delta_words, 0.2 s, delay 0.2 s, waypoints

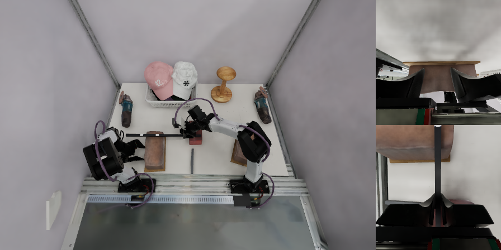R -33 884 450, -72 70 -1, -3 -1 100, 14. L -280 932 358, 39 92 1, -6 2 100, 69. Camera 964, -1 86 51, 100 1 0

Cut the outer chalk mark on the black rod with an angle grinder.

R right 1 down 3 near 3 tipnear 1 cw 1 tipright 1 close 14 L left 5 down 5 away 2 cw 1 tipleft 2 close 1
